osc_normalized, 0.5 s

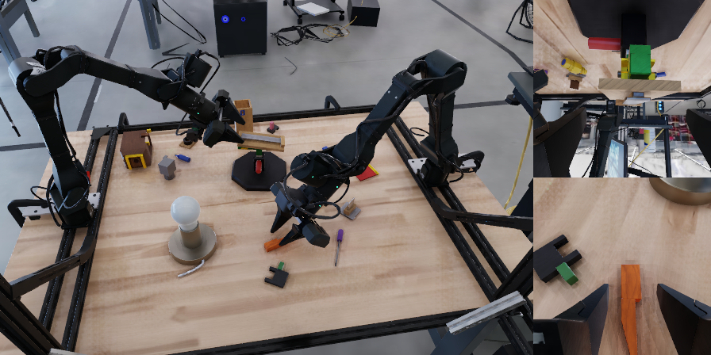R -134 -14 33, -22 67 -71, 95 32 0, 38. L 133 43 149, -12 -79 -59, 99 -15 -1, 79. Camera -659 95 726, 72 -11 -69, -15 -99 0

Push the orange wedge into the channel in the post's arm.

[-0.014, 0.041, -0.050, 0.000, 0.000, 0.000, 0.06, 0.000, 0.000, 0.000, 0.000, 0.000, 0.000, -0.99]
